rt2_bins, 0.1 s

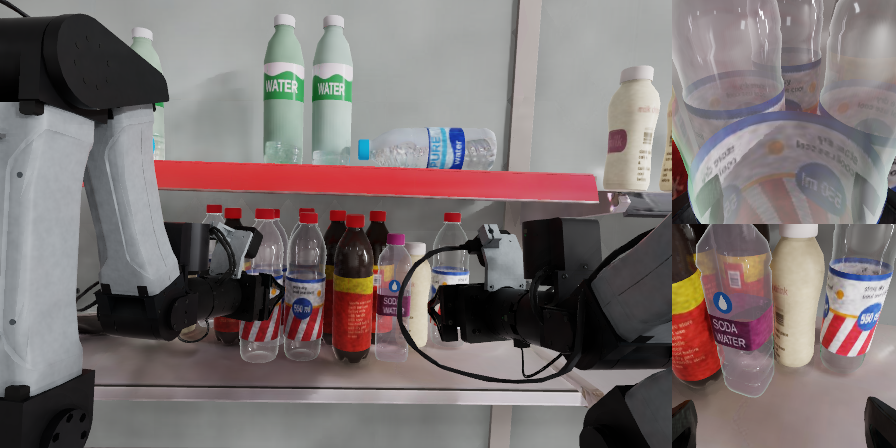R 298 -170 130, 94 28 -21, 28 -96 0, 85. L 392 127 121, 90 -41 -13, -41 -91 0, 64. Camera -252 -1 297, 99 1 -10, 2 -100 2

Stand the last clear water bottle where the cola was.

0 128 128 128 128 128 128 34 128 128 125 127 128 129 194
